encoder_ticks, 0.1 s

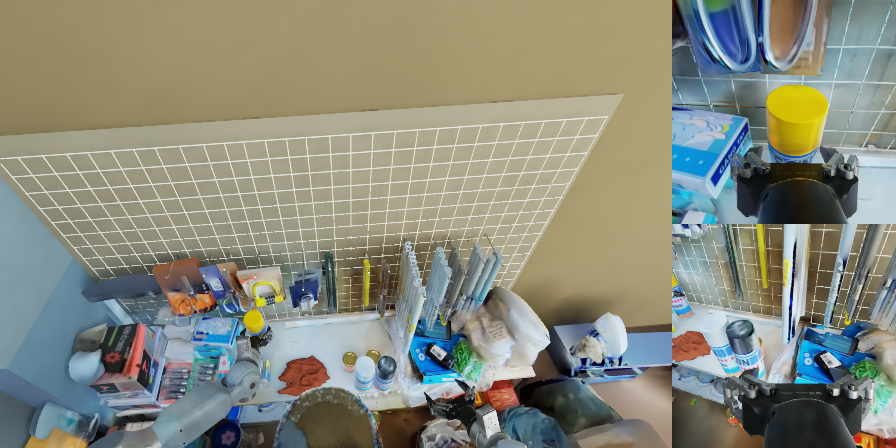R joints -110 77 72 137 17 -32 -39, 306 -323 198, 79 23 -56, 29 -96 1, 104. L joints 17 -33 44 -102 -82 2 -47, 598 263 112, 84 4 -54, 5 -100 0, 85. Camera -55 -17 1283, 70 -3 -71, -8 -100 -3
796,2928,2864,3601,2243,1685,1600,104,2237,1667,2546,882,1112,2068,1512,85

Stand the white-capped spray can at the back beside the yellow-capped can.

796,2928,2864,3601,2243,1685,1600,104,2238,1671,2547,880,1112,2066,1513,86
